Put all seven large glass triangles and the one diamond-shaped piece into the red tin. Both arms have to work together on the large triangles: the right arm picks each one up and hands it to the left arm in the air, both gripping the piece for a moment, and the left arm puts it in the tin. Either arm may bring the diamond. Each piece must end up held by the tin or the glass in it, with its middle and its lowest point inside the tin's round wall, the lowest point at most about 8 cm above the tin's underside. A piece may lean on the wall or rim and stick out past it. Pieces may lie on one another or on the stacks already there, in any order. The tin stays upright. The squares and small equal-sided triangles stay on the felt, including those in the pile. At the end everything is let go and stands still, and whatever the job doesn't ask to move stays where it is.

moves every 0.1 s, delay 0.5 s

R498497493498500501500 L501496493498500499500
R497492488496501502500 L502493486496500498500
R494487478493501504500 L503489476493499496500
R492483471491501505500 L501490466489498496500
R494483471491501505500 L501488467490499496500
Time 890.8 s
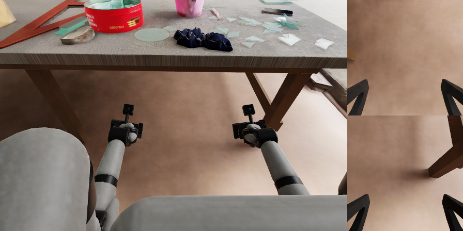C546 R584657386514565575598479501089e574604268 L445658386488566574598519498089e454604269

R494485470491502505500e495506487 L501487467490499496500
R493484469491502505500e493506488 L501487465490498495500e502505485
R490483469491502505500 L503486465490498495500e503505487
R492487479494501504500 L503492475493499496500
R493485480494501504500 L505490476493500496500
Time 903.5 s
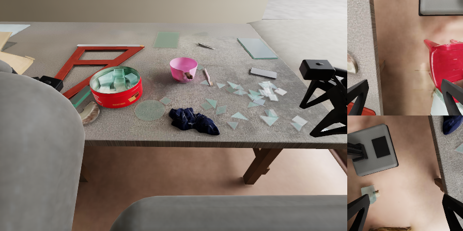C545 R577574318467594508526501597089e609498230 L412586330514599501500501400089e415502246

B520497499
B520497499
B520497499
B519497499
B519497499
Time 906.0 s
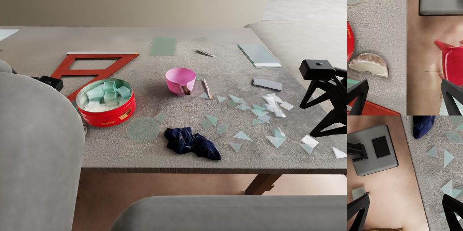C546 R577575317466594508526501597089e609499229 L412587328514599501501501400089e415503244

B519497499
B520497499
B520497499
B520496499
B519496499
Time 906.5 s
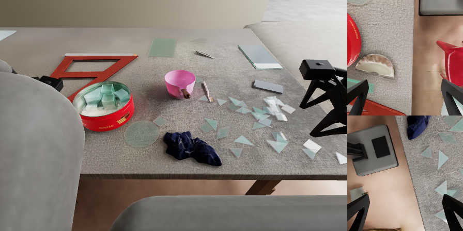C546 R579573317467594508527501596089e610497229 L414585330514599501499501400089e417502246

B519496499
B519497499
B519497500
B519497500
B519497499
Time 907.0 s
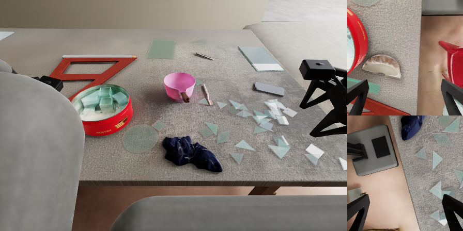C547 R578575316467594508526501597089e609499228 L413588327514599501500501400089e416504243

B519497499
B519497499
B519497499
B519497500
B519497500
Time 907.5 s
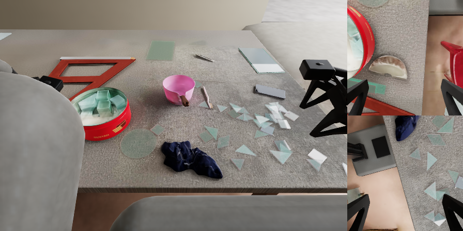C546 R577575317467594508526501597089e609499229 L413588329514599501500501400089e415504245

B519497499
B519497499
B519497499
B519497499
B519497499
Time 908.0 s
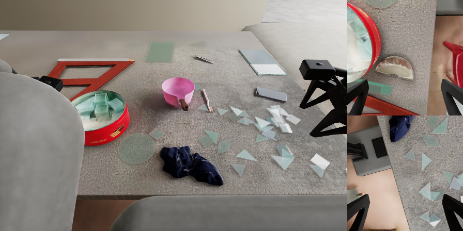C546 R577568319467594508527501596089e608493230 L412581332514599501499501400089e414497248

B519497500
B519496500
B519496499
B519496499
B519497499
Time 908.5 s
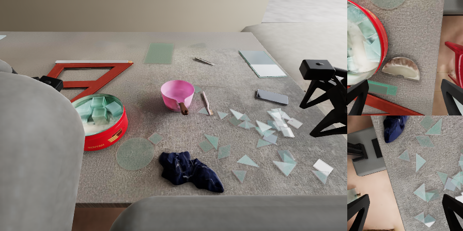C546 R580574317467594508527501596089e610499228 L415587330514599501499501400089e417503246

B519497499
B519497499
B520497500
B520497500
B520497499
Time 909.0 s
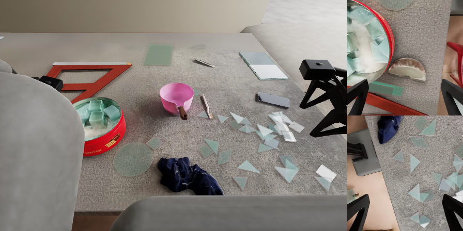C546 R574574318466594508526501597089e606498230 L409587329514599501501501400089e412503245

B519497499
B519497499
B519497499
B519497500
B519497500
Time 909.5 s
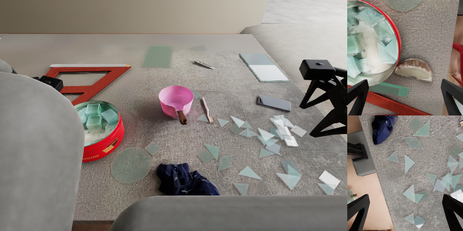C545 R576573319466594508525501597089e609497231 L412585329514599501501501400089e415501245

B519497499
B519497499
B519497499
B519497499
B519497499
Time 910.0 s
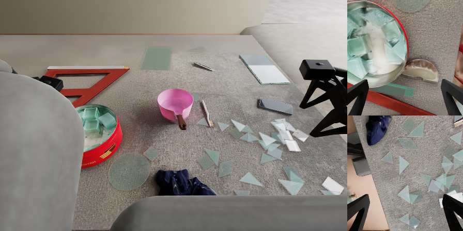C545 R577573316467594508526501597089e609497228 L412585327514599501501501400089e415502243

B519496500
B519496500
B519496499
B520497499
B520497499
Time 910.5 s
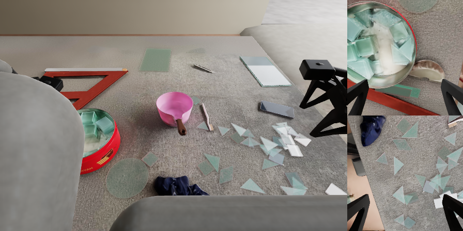C546 R579574317467594508527501596089e610498228 L414587330514599501499501400089e417503246

B520497499
B519497500
B519497500
B514498500
B509498500
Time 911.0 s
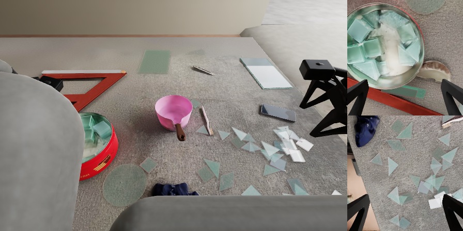C546 R577574318467594508527501596089e607498229 L412586331514599501499501400089e414503247

hold
hold
hold
hold
R499507498500499499495
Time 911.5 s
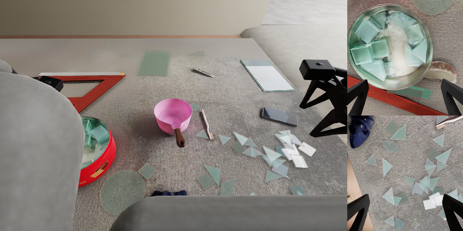C545 R581572319466594507524501597089e614497231 L416585327514599501502501400089e420501243

R498513497500499498495
R496525495499500496490
R493534493498500495490
R492532493498499496490
R492531493499499496490
R493533493499499496490
R491537490498499496494
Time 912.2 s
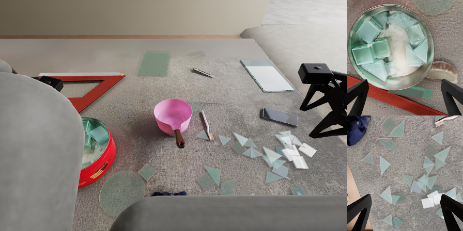C545 R573573319469595509526500596083e604494232 L407582331514599501500501400089e410498247

R494523494499499497500
R493523494499499497500
R495529495499499496500
R490538490497499496500
R492523493
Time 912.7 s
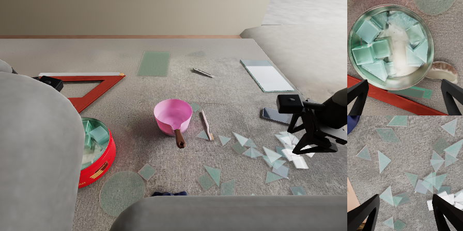C545 R571589316478597506526500596064e607498239 L407582331514599501500501400089e410498247

R492522494499499498500e497508514
R494528493500499496500e496510519
R494532497501498493500
R488526501503498494500
R488530490500499495500
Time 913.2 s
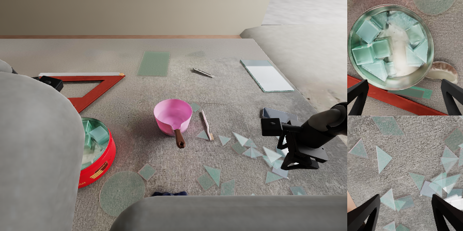C545 R569604313485599503526501597063e610506248 L407582331514599501500501400089e410498247

R488535480497500495500
R489533483498500496500
R489531485498499497500e495522525
R492528486498500497500e494519522
R495515494
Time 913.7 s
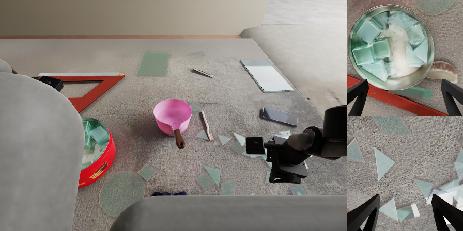C545 R566618310493600503525499597063e610513258 L407582331514599501500501400089e410498247

R496511502
R500514500
R499515499
R497511500
R497509502
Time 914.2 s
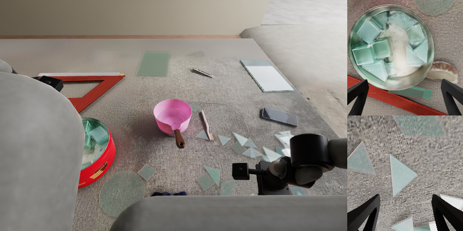C545 R562633301500600499525501597063e609525269 L407582331514599501500501400089e410498247

R497507501
R498507501
R498507502
R499507503
R498505503
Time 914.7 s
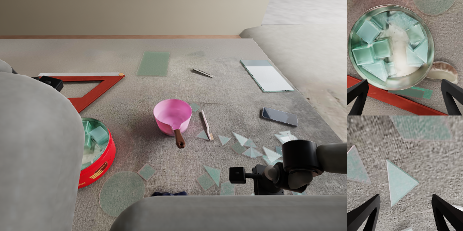C545 R562639301501600499525500597063e609529272 L407582331514599501500501400089e410498247

R498502503
R498500503
R499499503
R499499503
R499499502
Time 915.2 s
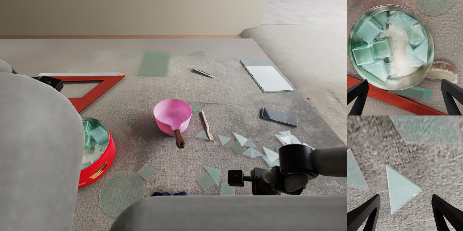C545 R562643301501600499525501597063e608532273 L407582331514599501500501400089e410498247

R499499502
R499499502
R499499502
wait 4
R499502500 L503499500500501499495
R499504499 L506499500501503499495
R499507498 L513498501503507498490
R500508499 L519497501504509497490
R500507500 L524497501505512497490
R500504500 L526496502506514497490
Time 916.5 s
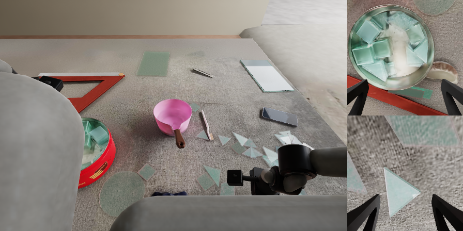C545 R561643301500600500525500597063e608533273 L408582331514599501500501400088e410498247

L528496503506515497490
L528496502506514496490
R501500500500499500495 L530497502506515496490
R501500500500499500495 L531497502506515496490
R501500501500500500490 L532497503506515496490
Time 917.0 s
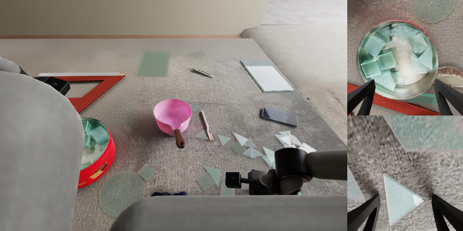C545 R561647301500600500525500597063e608535274 L416582332519598504486507401070e410498247

R502500501500500499490 L531496503506515496490
R502500500500500499490 L531496503506515496490
R502500500500500499490 L531495504507515496490
R502496500500500499490 L531494504507515496490
R503493500500500499490 L532495504507516495492
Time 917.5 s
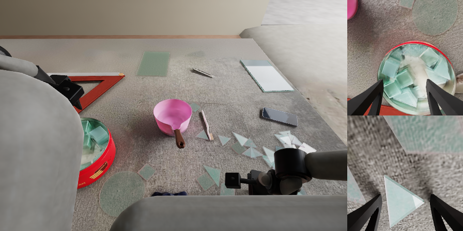C545 R560647301500600500525500597057e608536274 L429580332526596508462517409050e410498247

R499481501500499502495 L532495504507516495500
R495470502500499504495 L532496503506515496500
R491465505501499507495 L528497502505513496500
R488466506500498509505 L525497501505512496500
R487467505500498510500 L521498501504510497500
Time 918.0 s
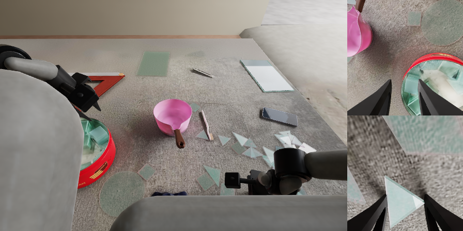C545 R560647301500600500525500597044e608535274 L444579333534594510443529423031e409501249

R486468507501497510500 L521497501504510497500
R484468509501497511500 L521498501504510497500
R483468511501497511500 L522498501504511497500
R490478507501499507500 L516498500502507497500
R486481506500499507500 L515498500502507497500
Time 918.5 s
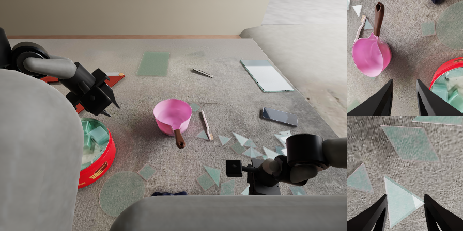C545 R555633304488599501522501598044e609525269 L456578335541590510429539441028e407506253

R478479510500498510500e496490501 L517499500503509498500
R471475513501497512500e496490504 L521498501504510497500
R484485509500498507500 L514499500502506498500
R483488509500498507500 L513499500502507498500
R477487513500498509500 L516498501504509498500
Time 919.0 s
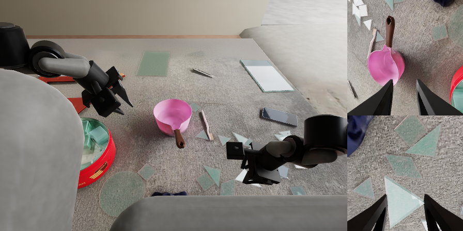C545 R547620310472596503517502599044e610517264 L465577335546588509423545454028e406511257

R470483515500497512500 L520498501504510497500
R480490507499498508500 L513499500502506498500
R481491508499498507500 L513499500502507498500
R476488512499497510500 L514499501503508499500
R469483516501496512500 L519498501504510498500
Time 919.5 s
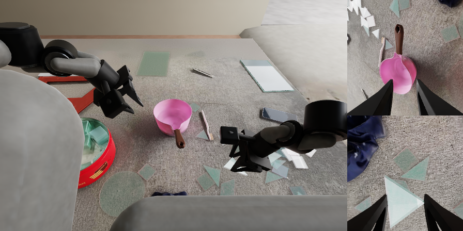C545 R537611316457590504513501599044e609515265 L472576336551586507420550467028e405516261

R480490507499498508500 L513499501503507498500
R480491507499498508500 L513501501502506498500
R476488512500498510500e494505514 L515502501502507498500
R470484516500497511500e493508517 L519502501503508498500
R479488509500497507500 L513501501503506499500e504507510
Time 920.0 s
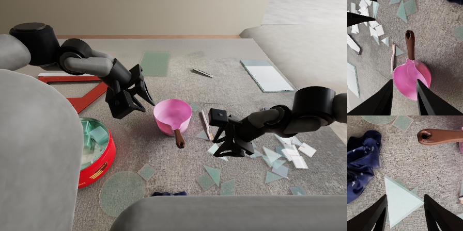C545 R524604324442581504508501600044e608518271 L480575336554584504418554481028e405523266

R481488509500497507500 L510502500502504499500e503505507
R483492506499498507500 L509503500501503499500
R482491508500498507500 L510502500501503498500
R485492505499498506500 L507502501501503499500
R489494504499499504500 L505503500
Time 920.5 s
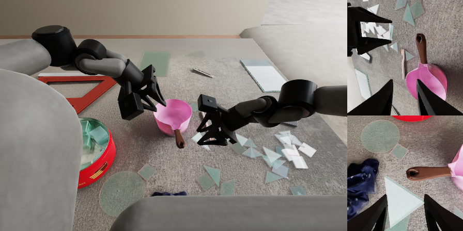C545 R512598330429571503504500600044e606522277 L487576336557582501418557493028e406530272

R492496503499499503500 L505502500
R493496502499499503500 L504503500
R494496502499499503500 L503504500501501500500
R494496502499499503500 L503505499
R494496502 L504504499
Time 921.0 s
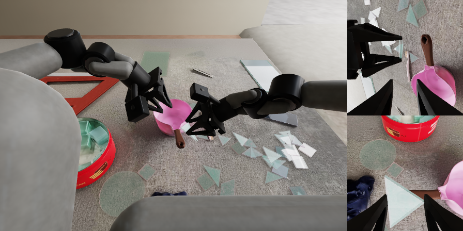C545 R504594335422563501501500600044e604525282 L491577337558581500419558498028e407533274

R494497502499499502500 L505503499
R496498500 L503502500
L502501500
R500499498 L502500500
R500499498 L502500500
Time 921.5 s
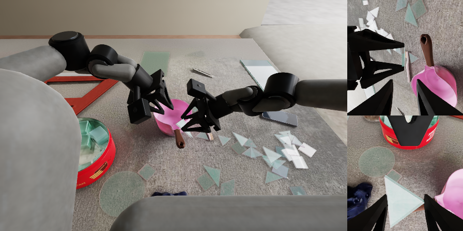C545 R501592337420559501501499600044e603527283 L492579337557582501418557499028e408535275

hold
hold
hold
hold
hold
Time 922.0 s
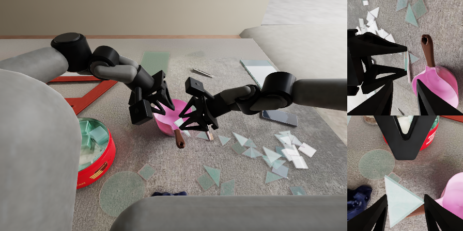C545 R500591337419558500500499600044e603528284 L493579337557582501418557500028e408535275

hold
L504504499
L507508499
L511515498500501499500
L514520498501502498500
L515520497
L514517498
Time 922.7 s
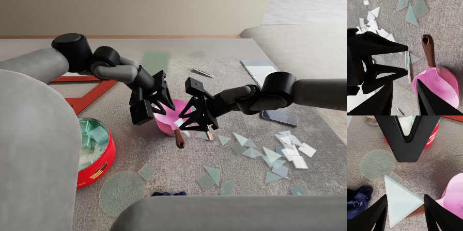C545 R500591337419558500500500600044e603528284 L493580337558582501418558499028e408536276

L509510500
L505506500
L501503500500500500495
L500501500500500500495
L499500500500500501490
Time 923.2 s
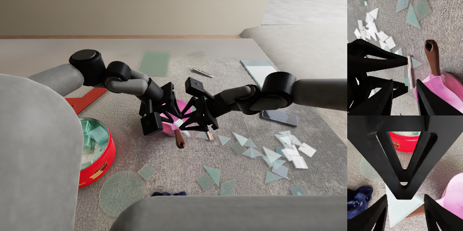C545 R500591337419558500500500600044e603528284 L499588336559581501419559501028e410543277

L499500501500500501490
L499499501500500500490
L499499501500500500493
L499498500500500500494
L500498500500500500495
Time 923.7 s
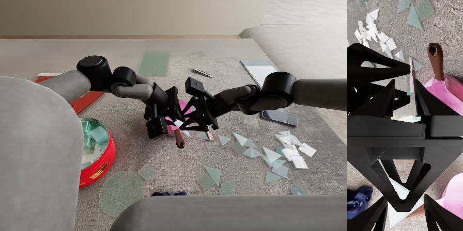C545 R500591337419558500500500600044e603528284 L501591336559580500420559502022e411547278

L500497500
L500497500
L500497500
L500497500500500500505
L500498500
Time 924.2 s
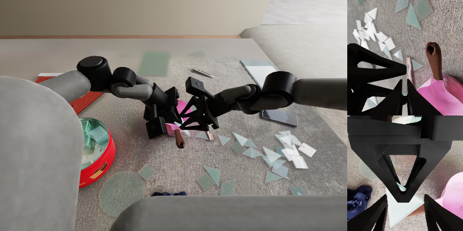C545 R500591337419558500500500600044e603528284 L501591336559581501419559501004e411547278

L500498499
L500498499
R500500500500500500516 L501498500
R500500500500500500516 L501498499
R500500499500500500511
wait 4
R503497500 L499499501
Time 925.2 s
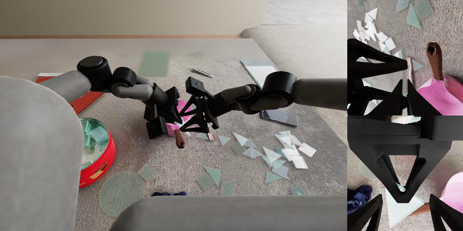C545 R500591337419558500500500600058e603527284 L501591336559581501419559501004e411547278

R507495500
R517492499500499499500 L492502500
R526490499501499498500 L485504500
R534497499502499494495 L472505500500497501500
R537505497502498490495 L464507500500494502500
R531508495501498491500 L466508499500494503500
R529510495502498491500 L467507498500493503500
R531513494502498489500 L464506499500491503500
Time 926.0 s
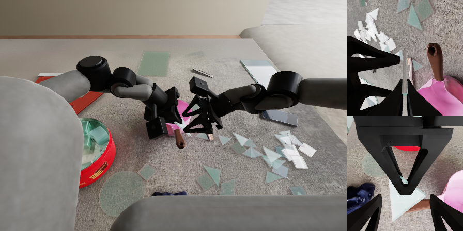C545 R504590336419558499499501600058e604526282 L500591336560580500420560501004e410546277

R534516493502497488500 L458507500500489504500
R523509497501498492500 L471506500500493503500
R524509497501499492500 L472505499500493503500
R530513496502498490500 L468503500500491502500
R537517495502498488500 L457505500500489504500
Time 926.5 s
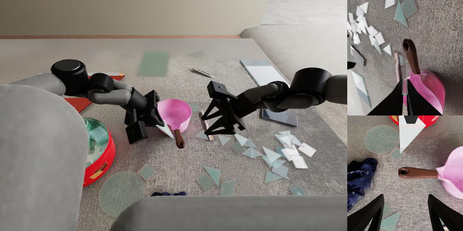C545 R519594334428569498495499600054e607519275 L486593336558581506419558493004e405538269

R525510498501499492500 L470504500500493504500
R526510499501499491500 L471505498499493503500
R532513497502498489500 L467506498499491502500
R538517495501499488500 L458507498499489504500
R528511498501500491500e504500492 L470504499500492504500
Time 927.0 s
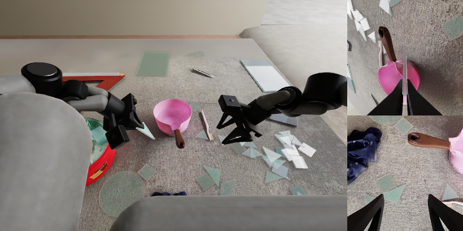C545 R532600331440580496490497599054e608516270 L470595336554583515420556480004e403525262

R527510499501499491500e504501493 L471504499500493503500
R530514496501498490500 L466504499500491503500
R535518492501498488500 L458505499500489504500
R525512495501499492500 L471502499500493503500
R527512497501500492500 L471502500500493502500
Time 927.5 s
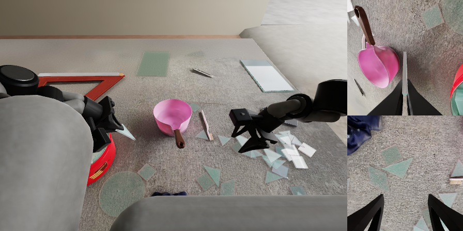C545 R545607328453588496486497599054e609514266 L455597335548585521421552467004e405514257

R532516497501499489500 L466503499500491502500
R537520494501499488500 L457505499499489504500
R526513496501499492500 L472502499500493503500
R525513497501499491500 L474502499500492502500
R529518497501499489500 L468504498499491502500
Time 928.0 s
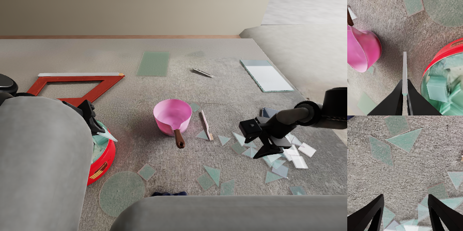C545 R557613327467594497481496598054e610514264 L441599334542587527425550456004e406508255

R534523496501499488500 L459504499499489503500
R522515498501499492500 L472502499500492502500
R516515500502499494500 L474503497500492501500
R516519501502499494500 L468504498500491501500
R520525498501499493500 L459505497499489503500
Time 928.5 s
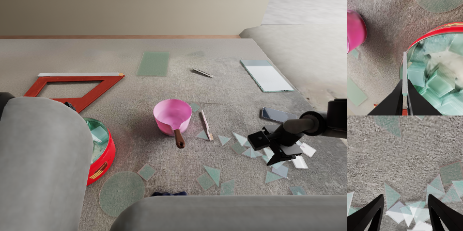C545 R570621324483599498477498597054e610515263 L427601334534588532430547446004e408505253

R514518498501499495500 L473503498499493502500
R507515500 L478503498499494502500
R504514502 L477503498499493501500
R505515502 L476503498500493501500
R504512503501500498500 L481503497500495501500
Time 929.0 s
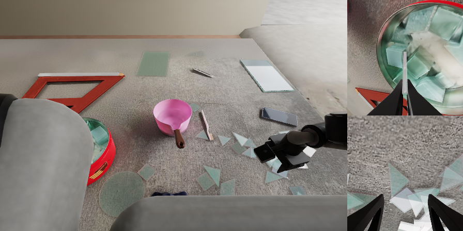C545 R580630323496600499474500597054e610518264 L410603334526589537439545435004e408504253

R503509504 L486503498499496501500
R502506504 L488502499500497501500
R503505503 L490501500500497501500
R504505504 L491502499
R504505504 L491502499499498500500
